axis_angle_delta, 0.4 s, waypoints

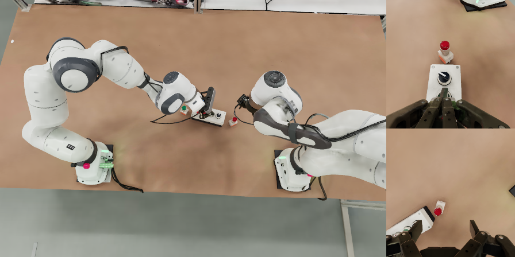R 196 -255 189, 0 0 -100, -69 -72 0, 87. L 230 -91 89, -14 -55 -82, -98 22 2, 0. Camera -169 1 1180, 28 0 -96, 4 -100 1

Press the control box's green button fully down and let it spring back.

right position: 0.2 0.1 -0.1; rotation: -0.87 0.33 -0.35 0.2; gripper: 8.7
left position: 0.2 -0.1 -0.6; rotation: -0.29 -0.87 -0.40 1.4
